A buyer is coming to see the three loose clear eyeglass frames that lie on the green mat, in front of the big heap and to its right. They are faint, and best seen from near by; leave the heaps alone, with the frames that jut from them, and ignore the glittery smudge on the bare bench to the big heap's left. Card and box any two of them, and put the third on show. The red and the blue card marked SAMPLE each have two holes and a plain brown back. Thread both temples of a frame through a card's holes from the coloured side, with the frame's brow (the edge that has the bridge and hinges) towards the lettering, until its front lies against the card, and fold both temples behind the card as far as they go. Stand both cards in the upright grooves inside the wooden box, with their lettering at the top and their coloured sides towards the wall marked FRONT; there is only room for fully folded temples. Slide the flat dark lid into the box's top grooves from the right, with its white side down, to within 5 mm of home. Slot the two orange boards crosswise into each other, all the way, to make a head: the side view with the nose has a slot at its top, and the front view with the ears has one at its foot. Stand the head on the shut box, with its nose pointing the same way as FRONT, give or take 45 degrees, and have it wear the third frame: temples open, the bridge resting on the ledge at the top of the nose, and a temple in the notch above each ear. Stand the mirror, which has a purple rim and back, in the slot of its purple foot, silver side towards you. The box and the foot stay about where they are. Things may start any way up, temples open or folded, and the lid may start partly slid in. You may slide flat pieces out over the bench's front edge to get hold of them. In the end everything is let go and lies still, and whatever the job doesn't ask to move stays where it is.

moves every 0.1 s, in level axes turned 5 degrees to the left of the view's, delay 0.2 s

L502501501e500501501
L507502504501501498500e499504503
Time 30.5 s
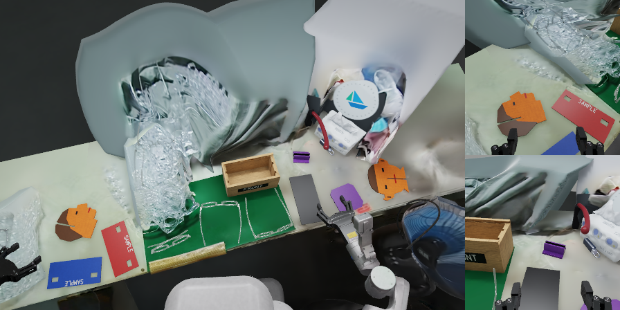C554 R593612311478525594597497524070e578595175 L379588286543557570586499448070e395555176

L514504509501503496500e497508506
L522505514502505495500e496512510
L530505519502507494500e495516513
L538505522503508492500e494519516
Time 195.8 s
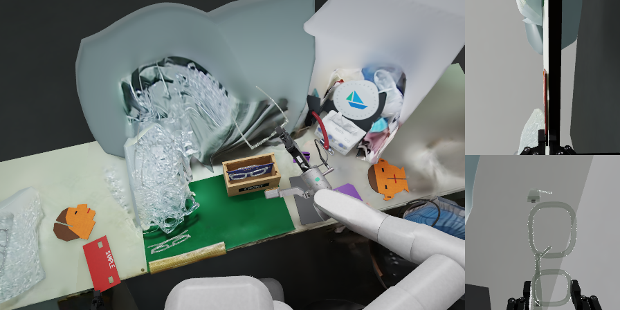C554 R556573358452472583468417454046e629546253 L404647264489499599499600501012e434582161

L501501498
hold
hold
hold
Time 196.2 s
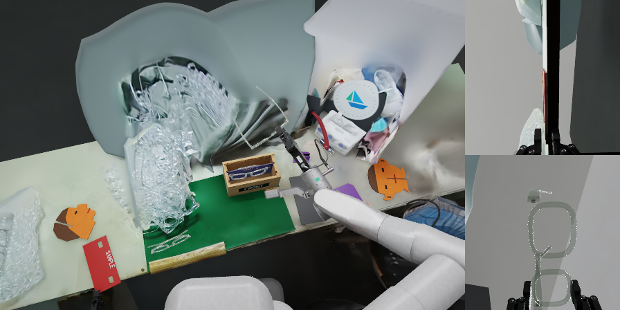C554 R556573358452472583468417454046e629546253 L404648264489499599499600501012e434582161

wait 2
L500500501
L501500503
L501500505499500500500
L501499506
L501499505
L500500503
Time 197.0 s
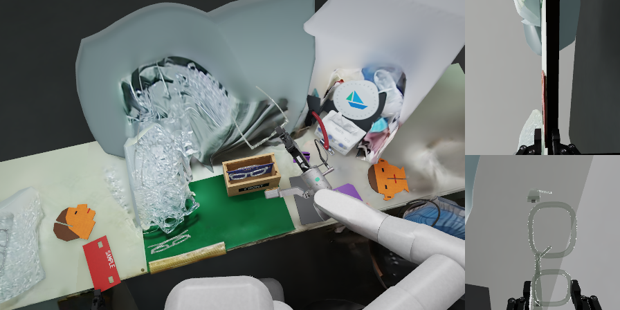C554 R556573358452472583468417454046e629546253 L405648265490500599500600500012e434582161

L500500502500499500488
L500499502500499500488
L500499501500500500495
hold
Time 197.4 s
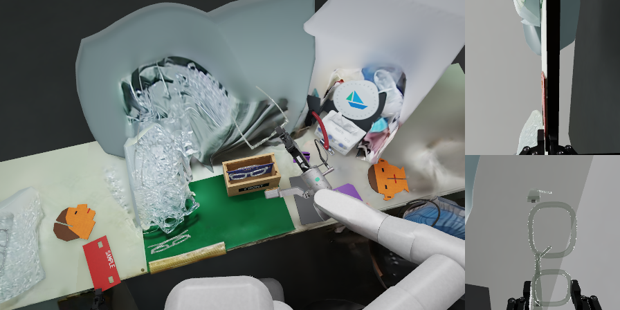C554 R556573358452472583468417454046e629546253 L405648266489500599500600500002e434582161

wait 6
R491499507497500504490
R483498512495501507490
R478497511495500507490
R486499505497499504490
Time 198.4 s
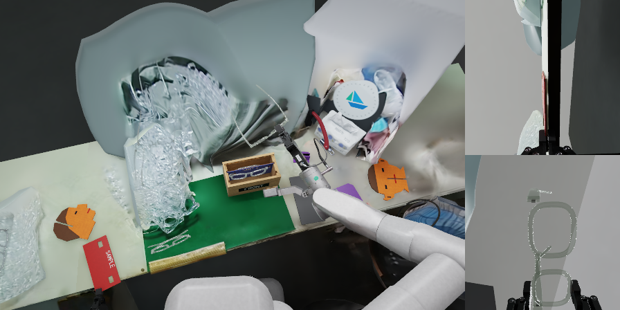C554 R553572360455473585472414458046e628546254 L405648266489500599500600500002e434582161

R489499504497500503490
R489499506497500504490
R487497505498500504490
R490499504498500503490
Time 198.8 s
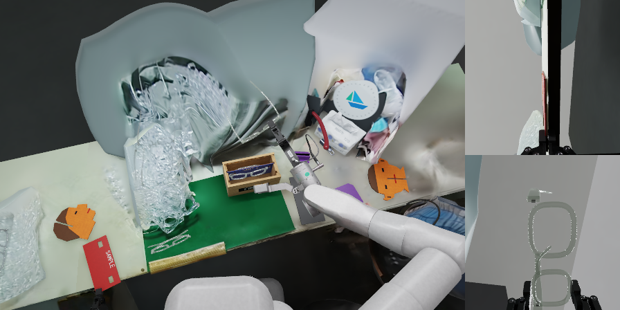C554 R549572363457475587477410462046e625547258 L405648266489500599500600500003e434582161

R492500504498500503490
R492500504498500503490
R492500504498500502490
R492499504498500502490
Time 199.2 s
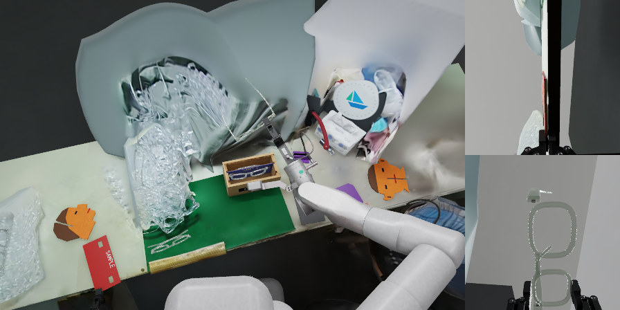C554 R546572365458475587480408465046e624548260 L405648266489500599500600500003e434582161

R495499503
R498499501
hold
hold
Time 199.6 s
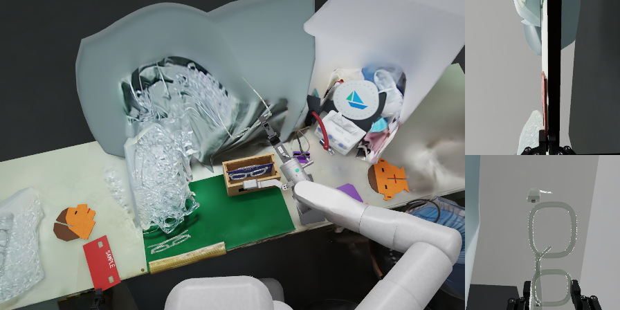C554 R544571366459476588482408466046e623548261 L405648266489500599500600500003e434582161

L500494499
L500488498
L500486498
L501487498
L501486497
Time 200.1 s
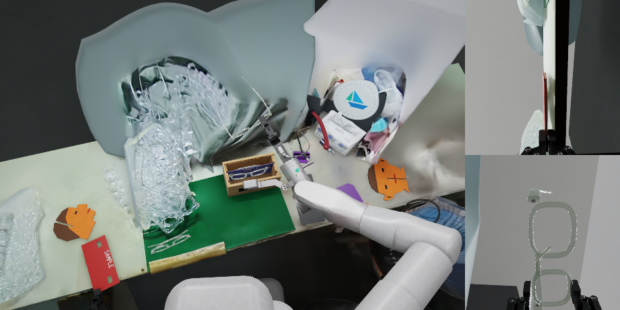C554 R544571366459476588482408466046e623548261 L405644265489500599499600500003e434580159

L501486497
L501492498
L501497500
hold
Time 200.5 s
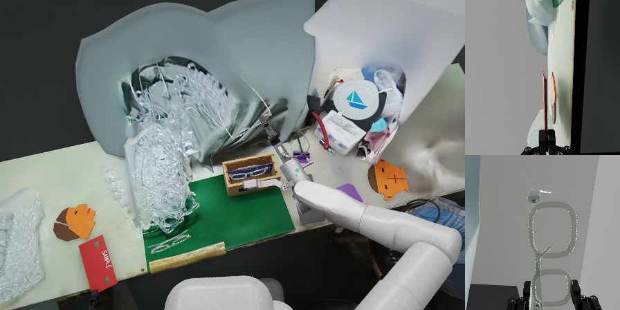C554 R544571366459476588482408466046e623548261 L405640264489500599499600500003e435577157

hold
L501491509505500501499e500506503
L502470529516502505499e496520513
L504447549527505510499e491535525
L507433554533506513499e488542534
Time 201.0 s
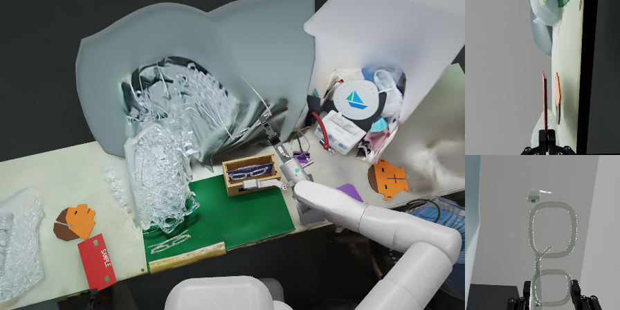C554 R544571366459476588482408466046e623548261 L405635268490491599496600509003e434580160

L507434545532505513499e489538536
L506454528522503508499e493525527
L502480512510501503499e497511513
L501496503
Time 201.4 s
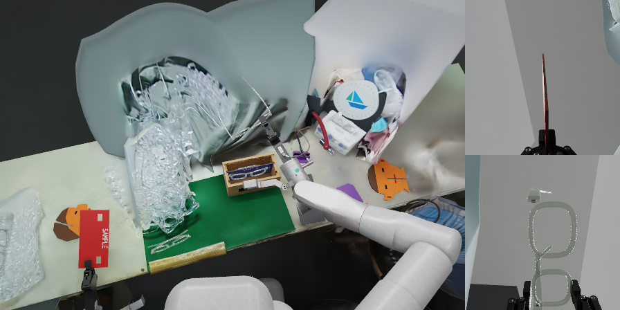C554 R544571366459476588482408466046e623548261 L408611285502452588483586548003e431591169

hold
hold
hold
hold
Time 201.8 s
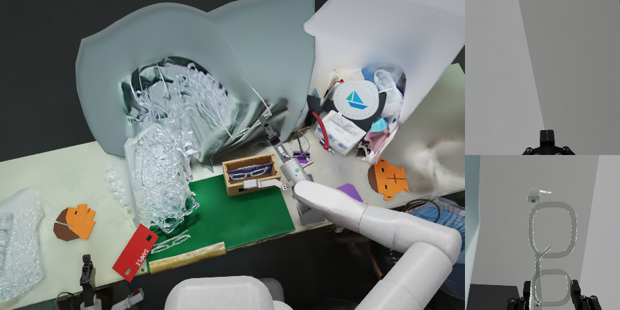C554 R544571366459476588482408466046e623548261 L408610286502450586483585550000e430594172

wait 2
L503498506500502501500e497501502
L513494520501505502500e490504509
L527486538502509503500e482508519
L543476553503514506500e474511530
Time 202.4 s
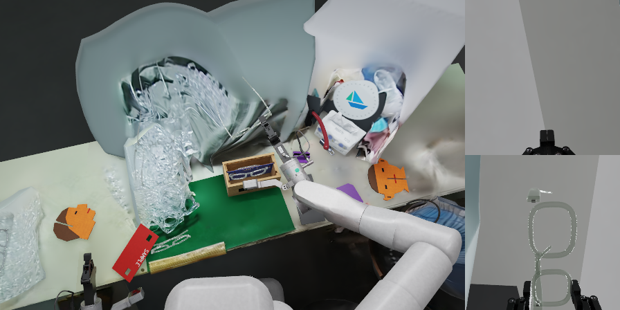C554 R544571366459476588482408466046e623548261 L412609291507450586483585551000e426595176

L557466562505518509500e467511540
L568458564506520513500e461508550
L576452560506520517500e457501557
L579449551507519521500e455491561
